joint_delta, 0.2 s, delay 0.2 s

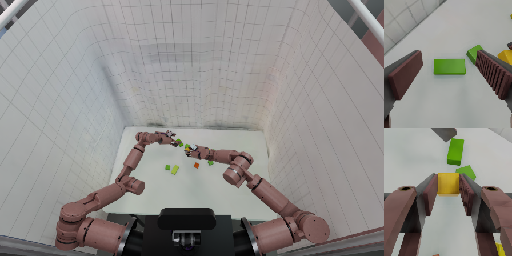R joints -157 -122 109 -60 53 4 131, 550 18 59, 50 49 -71, 71 -71 1, 27. L joints -137 -111 83 -51 -14 58 39, 628 87 70, 40 -56 -73, -82 -57 0, 66. Camera -132 -23 1340, 55 1 -83, 0 -100 -1

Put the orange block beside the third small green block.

R492499499510515500484489 L500500500500500500500501
